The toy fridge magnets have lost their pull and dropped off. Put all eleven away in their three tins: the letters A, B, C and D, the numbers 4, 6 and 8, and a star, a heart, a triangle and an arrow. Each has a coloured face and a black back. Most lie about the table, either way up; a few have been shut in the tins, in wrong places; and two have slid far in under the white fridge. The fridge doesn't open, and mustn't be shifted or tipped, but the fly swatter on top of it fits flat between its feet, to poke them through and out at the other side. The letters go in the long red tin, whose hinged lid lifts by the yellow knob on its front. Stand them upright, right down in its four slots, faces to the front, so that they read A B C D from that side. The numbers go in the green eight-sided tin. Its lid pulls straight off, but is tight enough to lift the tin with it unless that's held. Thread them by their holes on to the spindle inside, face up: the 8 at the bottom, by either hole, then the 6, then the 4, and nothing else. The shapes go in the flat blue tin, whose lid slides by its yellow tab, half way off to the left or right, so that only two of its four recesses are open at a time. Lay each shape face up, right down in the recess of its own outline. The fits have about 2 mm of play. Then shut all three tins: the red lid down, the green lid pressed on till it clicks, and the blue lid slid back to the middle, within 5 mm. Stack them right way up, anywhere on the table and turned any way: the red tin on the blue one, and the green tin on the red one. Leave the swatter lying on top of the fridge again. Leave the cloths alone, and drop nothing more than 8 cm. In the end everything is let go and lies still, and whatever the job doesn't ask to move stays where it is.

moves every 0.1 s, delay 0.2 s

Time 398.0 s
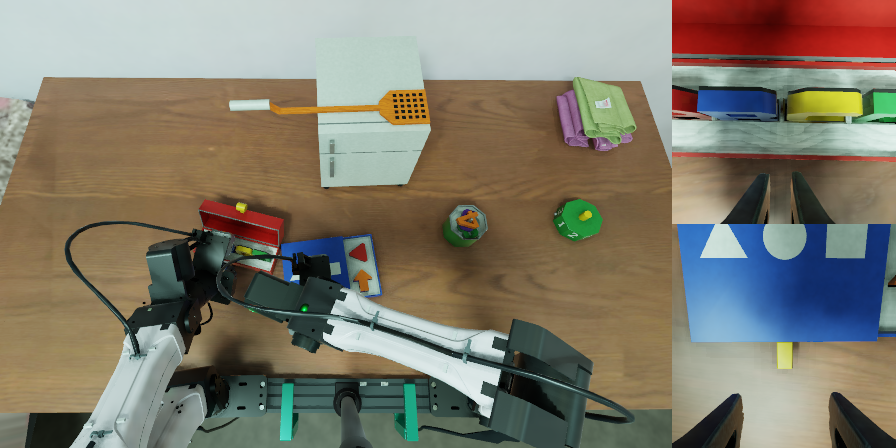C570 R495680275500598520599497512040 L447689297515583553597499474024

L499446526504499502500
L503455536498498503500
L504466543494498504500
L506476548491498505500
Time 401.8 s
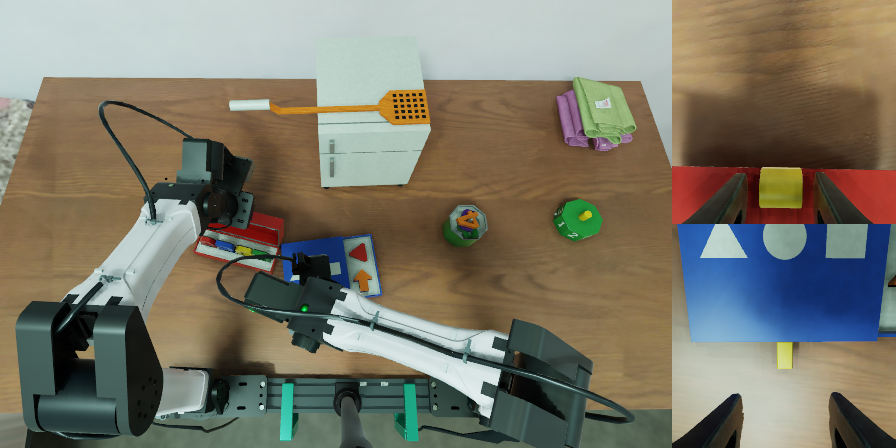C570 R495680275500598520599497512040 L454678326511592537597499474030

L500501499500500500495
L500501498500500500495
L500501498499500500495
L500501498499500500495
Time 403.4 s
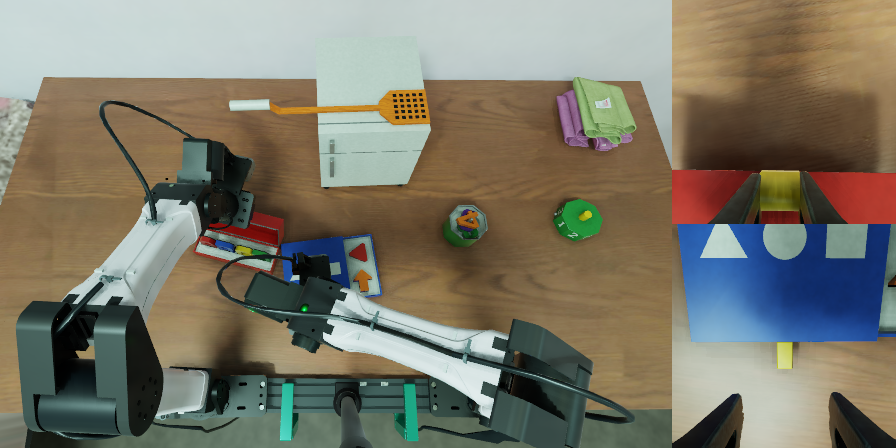C570 R495680275500598520599497512040 L455678326511592538596499474018

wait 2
L498498495
L497495491
L496492487501500500500
L496489485
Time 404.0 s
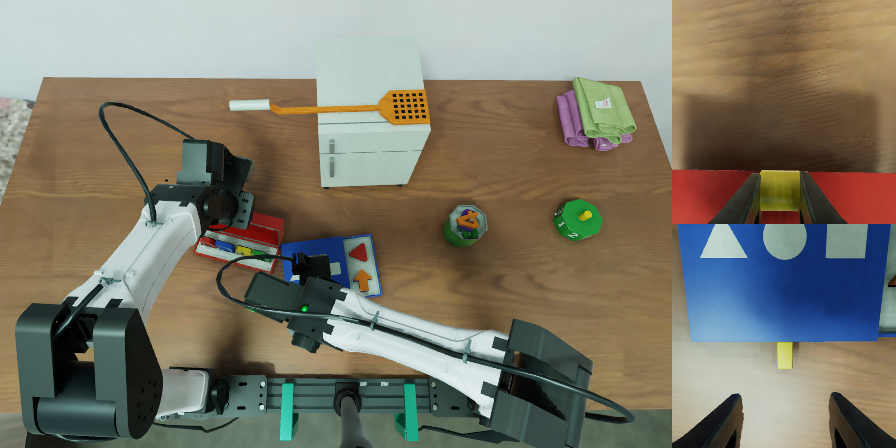C570 R495680275500598520599497512040 L455677325511592538597499474018

L495489483502501499500
L495490484503501499500
L494492484504502499500
L495493484504502499500
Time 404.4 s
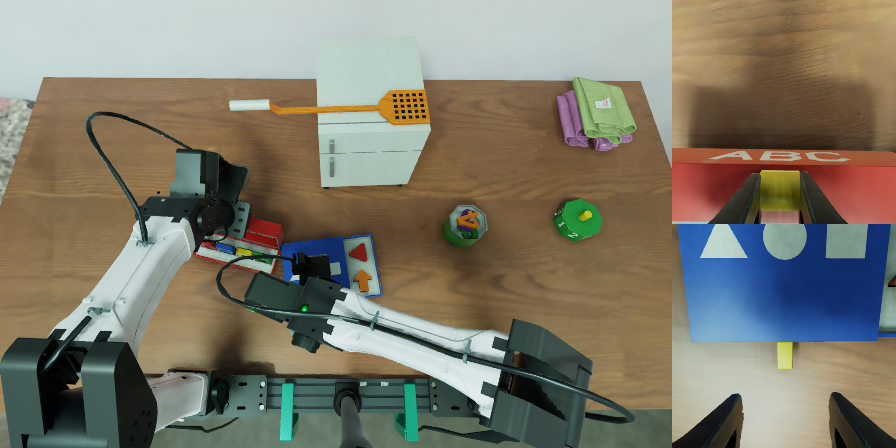C570 R495680275500598520599497512040 L453675319511591540597500475018

L495495484504502499500
L495497484504502499500
L495499485504502499500
L495500485504502499500
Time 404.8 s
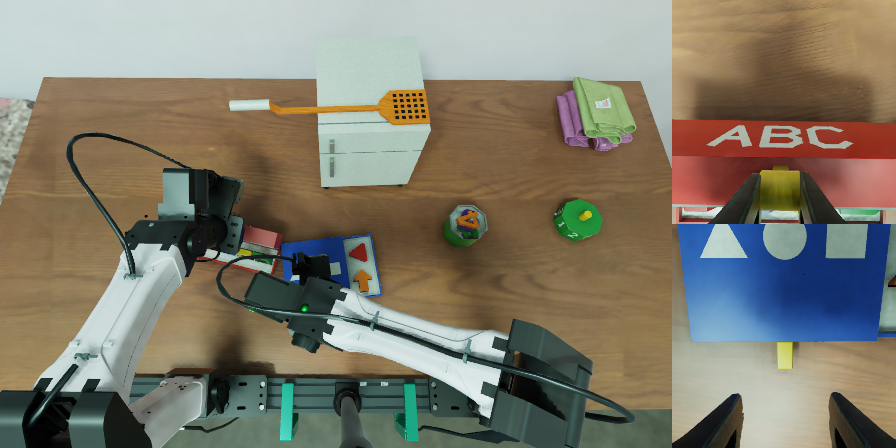C570 R495680275500598520599497512040 L451674312512590543597500475018

L495502486504502499500
L495504486504502499500
L496506487504502498500
L496508487504502499500
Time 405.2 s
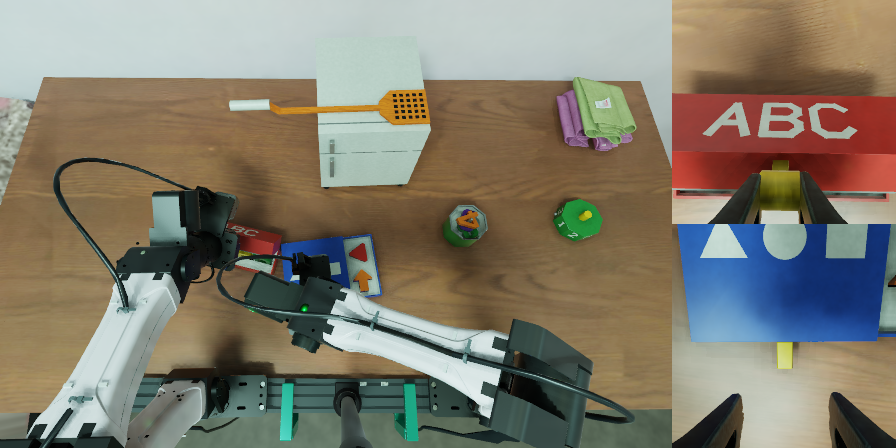C570 R495680275500598520599497512040 L450675306513588546597500475018

L496510488504502499500
L496512488503502499500
L497515489503502499500
L497516490503502499500
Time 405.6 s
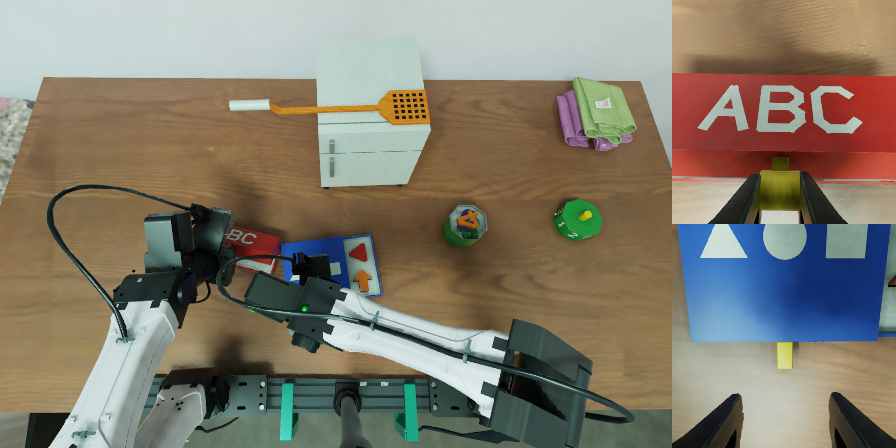C570 R495680275500598520599497512040 L448679301514585550597500475018

L498515492503502499500
L499513495503502499500
L499510497503502499500
L500508499503502499500
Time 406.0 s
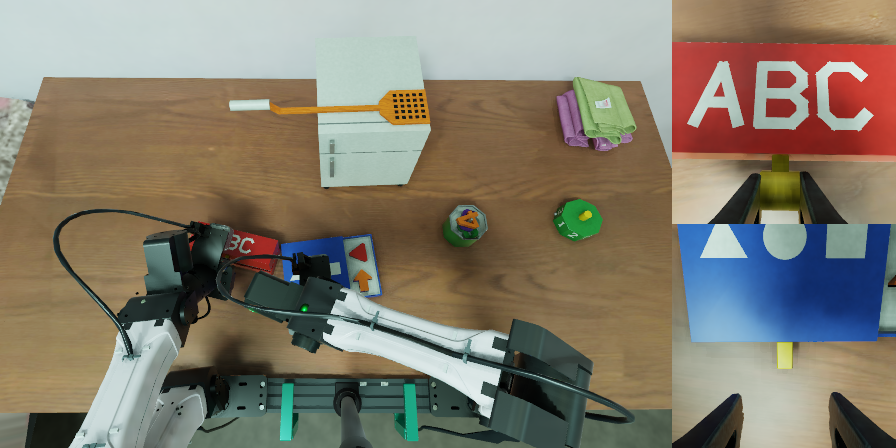C570 R495680275500598520599497512040 L447684298514584552597500475018

L500506500502502499500
L500505501502502499500
L500503501
L500503500
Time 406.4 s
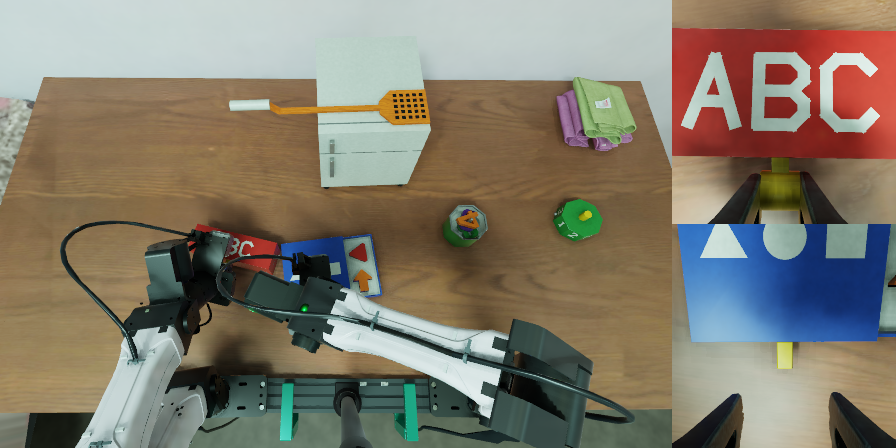C570 R495680275500598520599497512040 L447687297514583555597500475018

L501503499
L501502499
L501503499
L500503499
L501503499
hold
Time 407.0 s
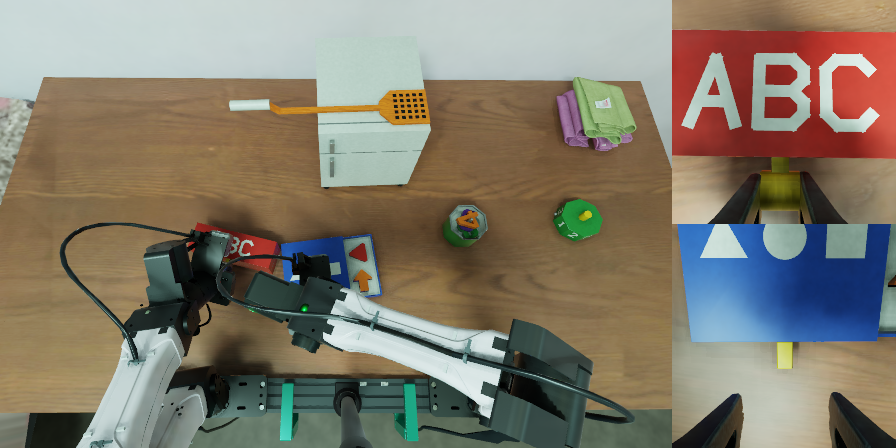C570 R495680275500598520599497512040 L447687297515582556597500474018

hold
hold
R501510498499501500500 L500500500500501500520
R502519495 L500500500500501500520
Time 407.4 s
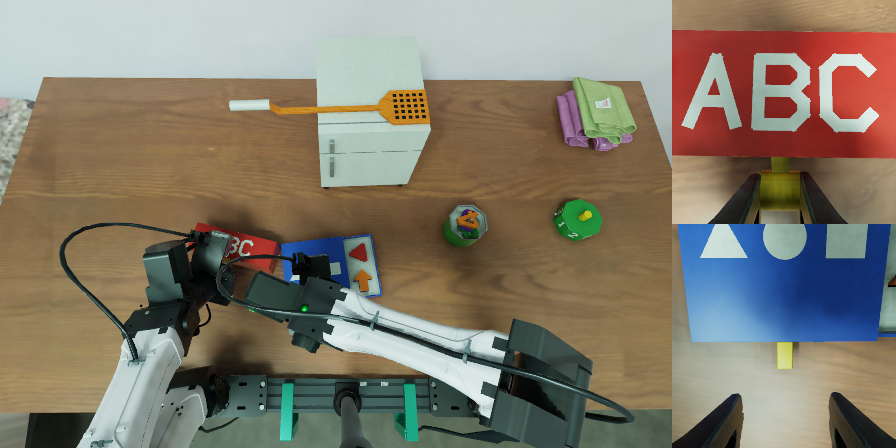C570 R495680275500598521599498512040 L447687297515582555597500474022

R503527495 L500496503501500500511
R509533493498501496500 L500494505
R508534494497501496500 L499486503
R508536494497501495500 L499479502502499499500
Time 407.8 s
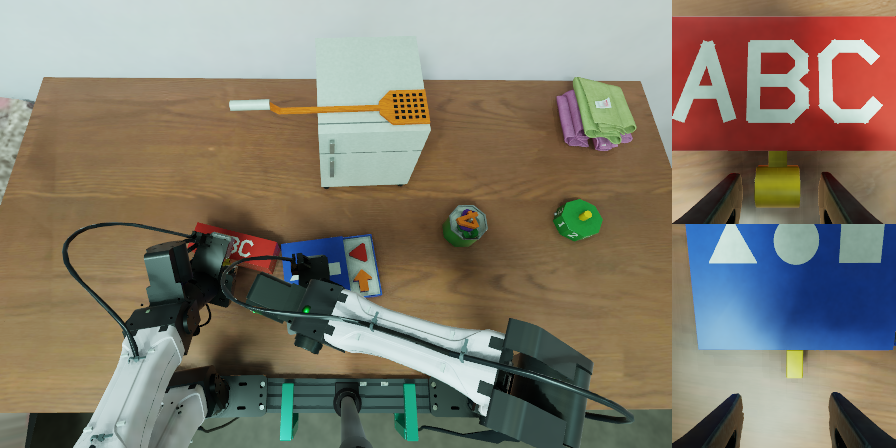C570 R494683275496597522599501512040 L447688297515583554596500473037

R509538493497501495500 L497465504505500500500
R509538493497501495500 L496453508507500500500
R509534493497501495500 L497455509507500500500
R509530494498501495500 L498461508506500500500
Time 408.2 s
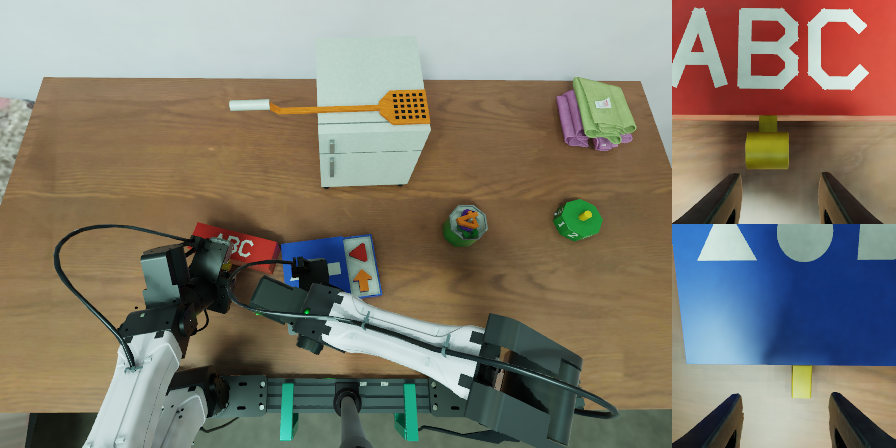C570 R493690275495597522599502512040 L447685292516585550596497473037

R509524494498501495500 L499472508505500500500
R509520494498501495500 L498478509506499500500
R509517494498501495500 L498481510506499500500
R509517494498501496500 L498483509505499500500
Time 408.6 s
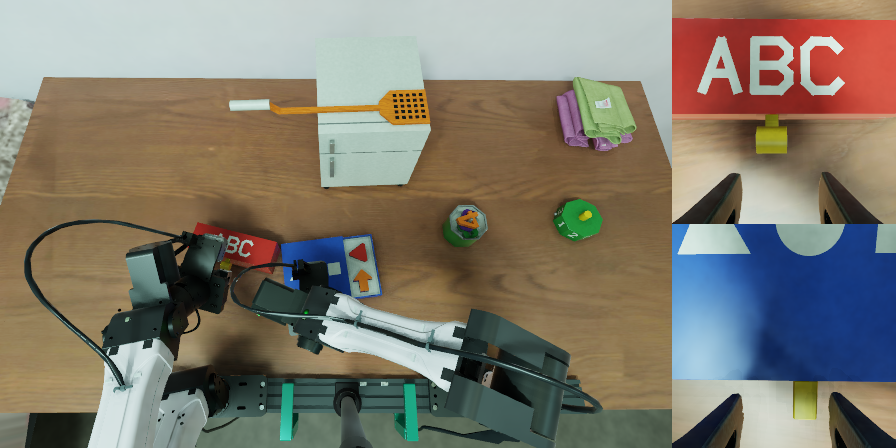C570 R493693275496598522599502512040 L446679292517585551596498473037

R509516494498501496500 L499484509505499500500
R510516493498501495500 L499484509504499500500
R508513494498500496500 L499486507504499500500
R504508496 L500492504
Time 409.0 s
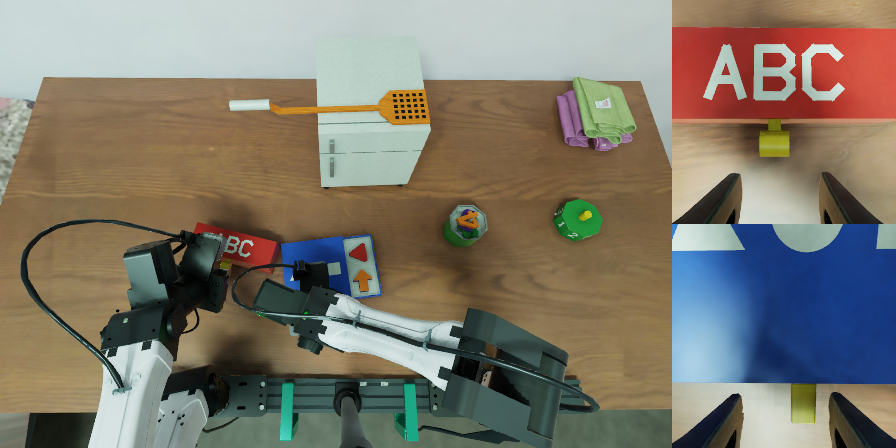C570 R494695275498598521599500511040 L446677293516583553596499473037

R502503499 L500497502
hold
hold
hold
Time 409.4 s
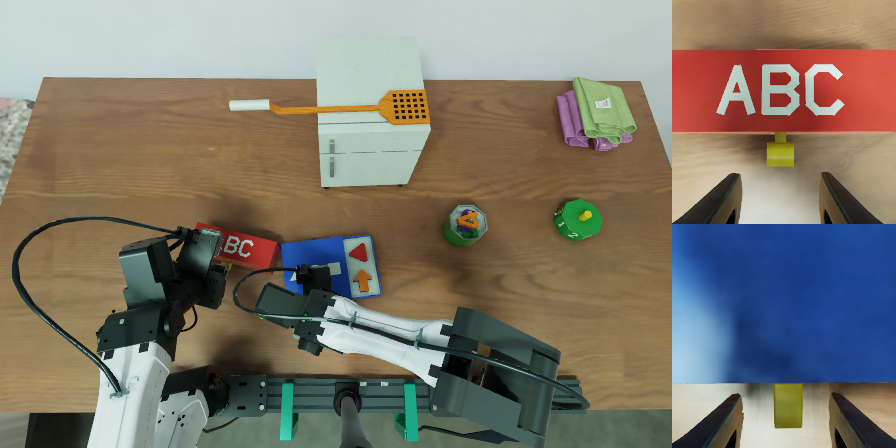C570 R496697274500598520599498511040 L446675295516582555596499473037

hold
hold
R500500500500500500467
R500500500500500500467
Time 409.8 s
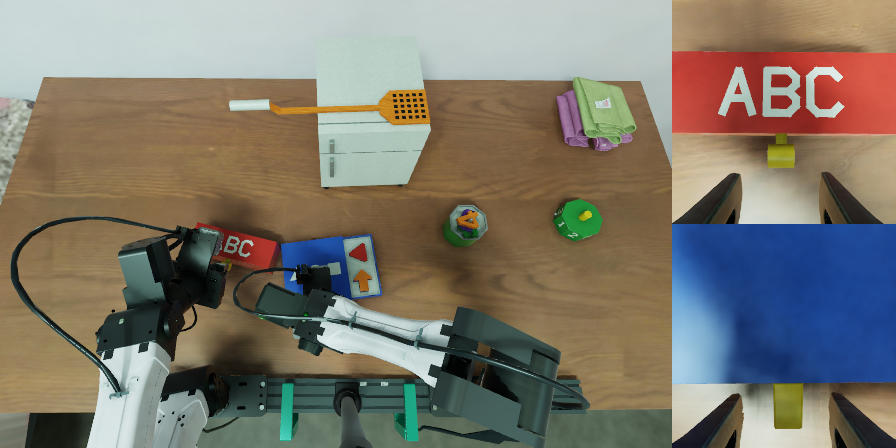C570 R496697274499598520599498511030 L446675295516582555596499474037

R500500500500500500486
R500500500500500500495
R500500500500500500495
R500500500500500500495
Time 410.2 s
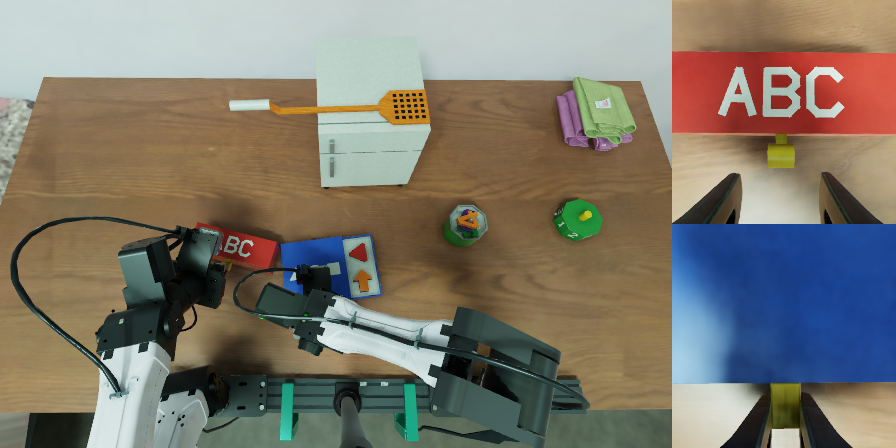C570 R496697274499598520599498511012 L446675295516582555596499474037

R501500500
R502500500
R509500501
R515500501
R524500503
R531500503
R534500503
R534500503498499499490
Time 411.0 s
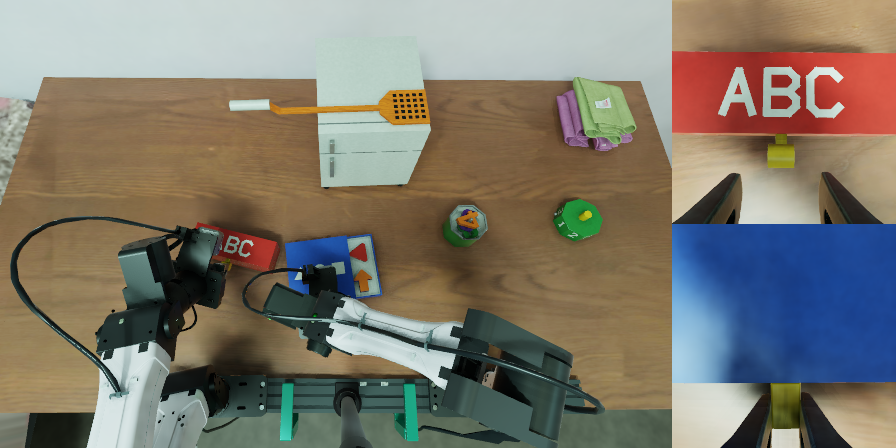C570 R502697275499598522599499511012 L446675295516582555596499474037

R529500502
R525500502
R516500500
R510500500
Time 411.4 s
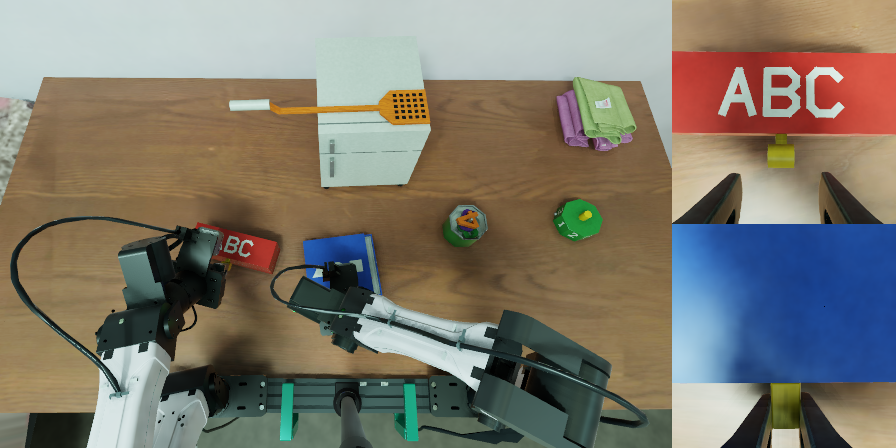C570 R510697276499598521599499511012 L446675295516582555596499474037

R507500500
R506500499
R506500499
R506500499
R505500499
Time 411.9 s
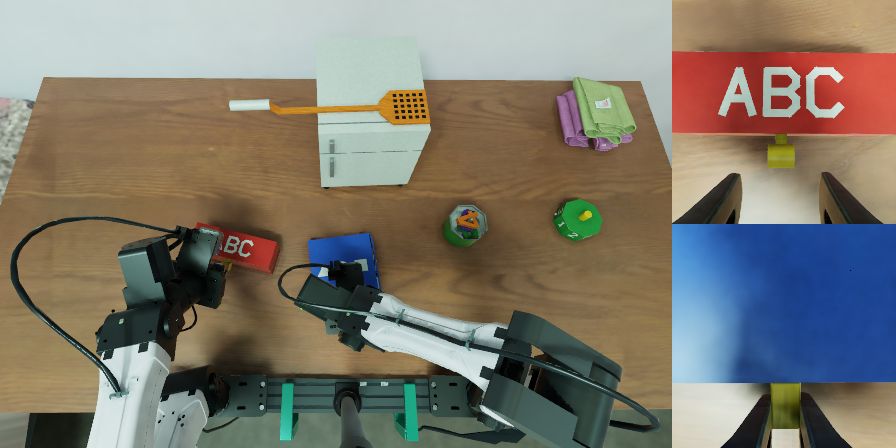C570 R511697276499598521599499511012 L446675295516582555596499474037

R503499499
hold
hold
hold
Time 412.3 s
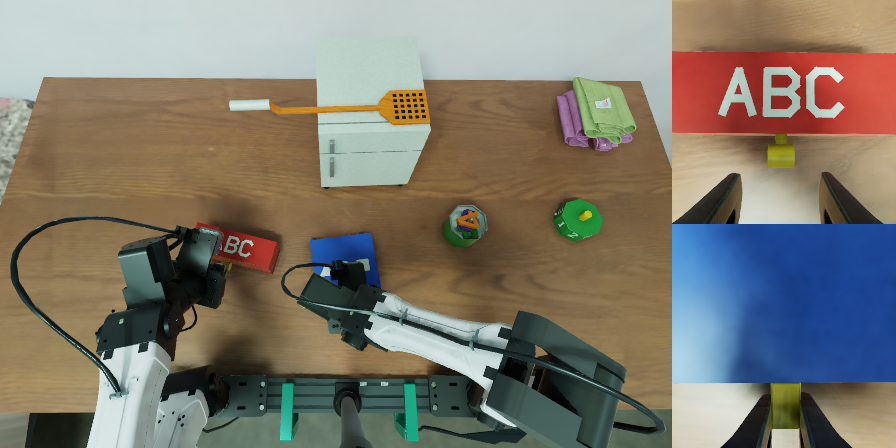C570 R511697276499598521599499511012 L446675295516582555596499474037

R500499500500500500524 L487496496501494500500
R500499500500500500524 L474491492501487501500
R497497501501500501517 L455488485501477501500
R493494505502502502500 L443487480501471501500
R493488503503502502500 L436489476500467501500
R493482502503502503500 L436491474499467500500
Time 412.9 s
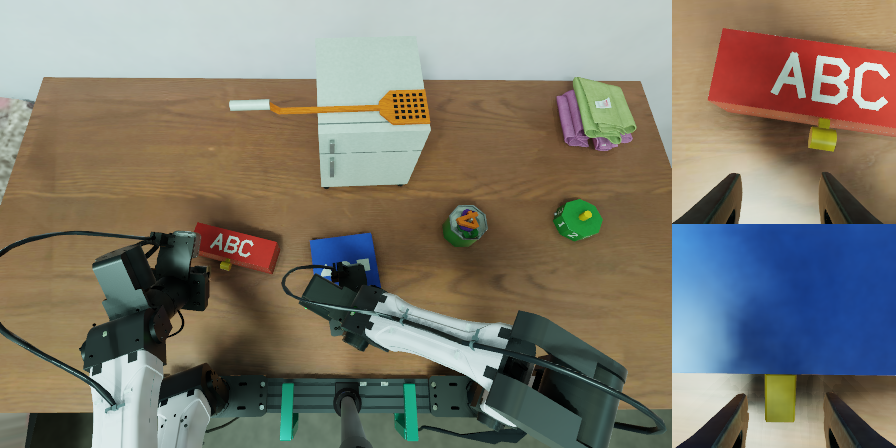C570 R512698275499598518599498513035 L432671290502581558600499498037

R491472502503503504500 L448494478498473500500
R489464502504503505500 L460497481498479499500
R485455503504501506500 L479501488498488499500
R483450505504500506500 L491502493498494499500
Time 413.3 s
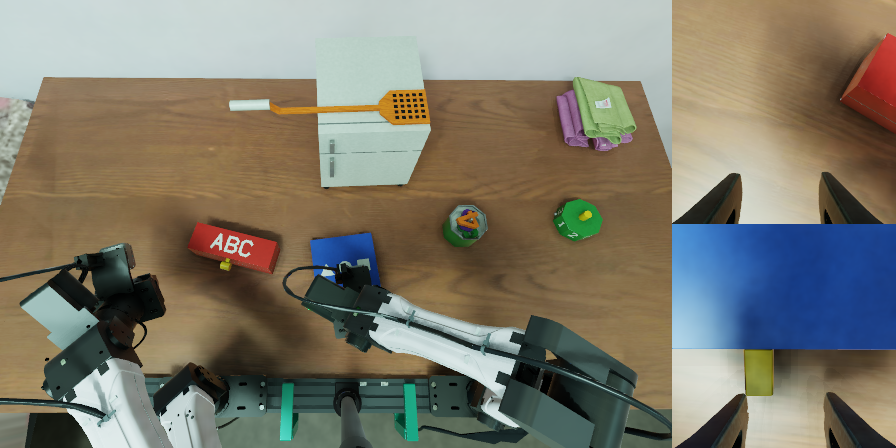C570 R516692273503599516599495514035 L413667283480581556594500534037

R460458518503484507540 L498502497
R439468530501468507540 L498502497
R426478539501457506533 L498503497
R427486541501452505515 L498503496
